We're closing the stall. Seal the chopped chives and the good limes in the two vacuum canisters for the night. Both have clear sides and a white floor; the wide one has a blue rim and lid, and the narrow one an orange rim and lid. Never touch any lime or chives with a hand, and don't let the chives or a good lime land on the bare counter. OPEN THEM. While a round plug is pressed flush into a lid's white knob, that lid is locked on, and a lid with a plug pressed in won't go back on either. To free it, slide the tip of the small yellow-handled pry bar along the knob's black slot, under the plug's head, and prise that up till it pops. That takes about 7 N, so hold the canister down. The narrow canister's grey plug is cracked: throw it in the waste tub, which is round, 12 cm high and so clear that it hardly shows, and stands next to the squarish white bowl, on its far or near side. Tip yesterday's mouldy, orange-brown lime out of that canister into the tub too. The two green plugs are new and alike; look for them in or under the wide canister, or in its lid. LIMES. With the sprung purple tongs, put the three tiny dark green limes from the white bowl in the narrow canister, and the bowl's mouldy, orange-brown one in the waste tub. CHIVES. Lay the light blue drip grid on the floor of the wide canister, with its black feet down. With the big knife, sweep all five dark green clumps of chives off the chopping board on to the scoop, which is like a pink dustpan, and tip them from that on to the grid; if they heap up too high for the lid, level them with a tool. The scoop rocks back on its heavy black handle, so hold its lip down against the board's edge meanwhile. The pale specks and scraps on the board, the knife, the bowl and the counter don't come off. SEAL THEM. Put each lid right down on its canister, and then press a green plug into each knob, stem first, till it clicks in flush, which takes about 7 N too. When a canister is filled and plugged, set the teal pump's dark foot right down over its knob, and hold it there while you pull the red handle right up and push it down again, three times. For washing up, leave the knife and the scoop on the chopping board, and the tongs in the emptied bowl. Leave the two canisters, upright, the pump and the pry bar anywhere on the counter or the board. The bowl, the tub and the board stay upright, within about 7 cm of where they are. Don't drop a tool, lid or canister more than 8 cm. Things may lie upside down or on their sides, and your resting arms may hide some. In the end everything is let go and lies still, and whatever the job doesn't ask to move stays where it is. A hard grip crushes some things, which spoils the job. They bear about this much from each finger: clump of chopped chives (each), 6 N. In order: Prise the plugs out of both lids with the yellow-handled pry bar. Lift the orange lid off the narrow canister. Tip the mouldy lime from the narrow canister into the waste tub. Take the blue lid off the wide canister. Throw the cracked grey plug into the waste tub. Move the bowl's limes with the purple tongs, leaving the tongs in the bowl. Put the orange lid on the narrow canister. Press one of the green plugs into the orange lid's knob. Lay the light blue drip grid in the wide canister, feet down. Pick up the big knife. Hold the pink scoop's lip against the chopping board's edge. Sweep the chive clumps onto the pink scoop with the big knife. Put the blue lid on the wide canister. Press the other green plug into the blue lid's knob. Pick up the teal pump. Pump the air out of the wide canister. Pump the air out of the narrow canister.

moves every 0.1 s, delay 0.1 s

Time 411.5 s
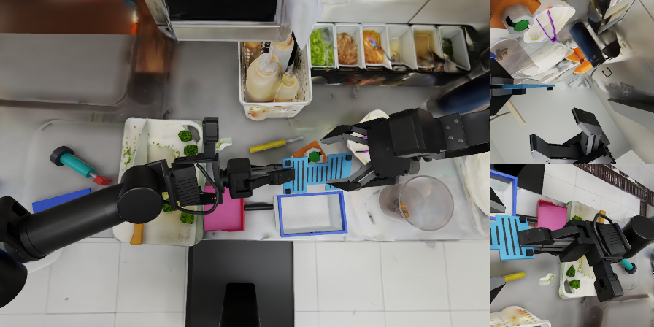C582 R541608263433574495492500600065e629555199 L529626261600499508503414449004e400603219

R503502501
R502502500 L499501501517500502500
L499501501533499503500
L500500500537499503500
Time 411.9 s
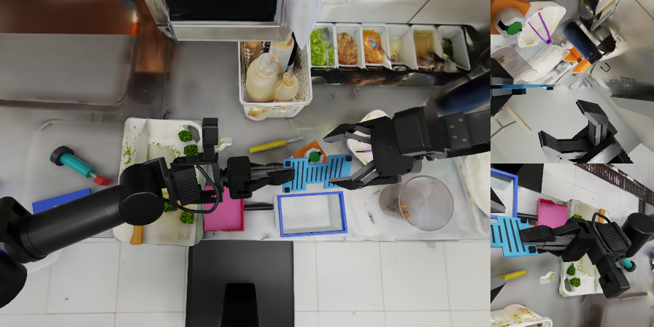C582 R542608264433574496493499600065e629555199 L529626261600500508505426432004e400603219

L500502498536500504500
L499502499536500504500
L499502501537499504500
L500502501536499503500
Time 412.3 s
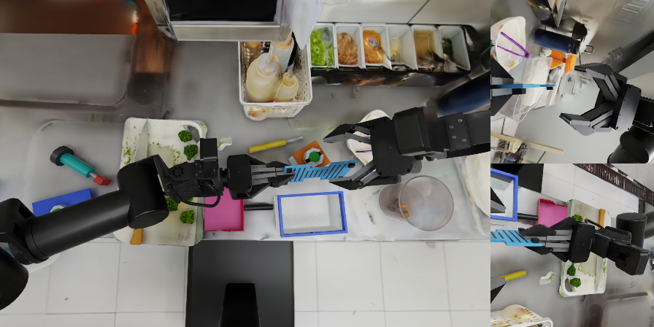C582 R542608264433574496493500600065e629556199 L529625261600500508507475403004e401603219

L500502501536500503500
L500502501537500504500
L499501502537499504500
L499500503537499503500
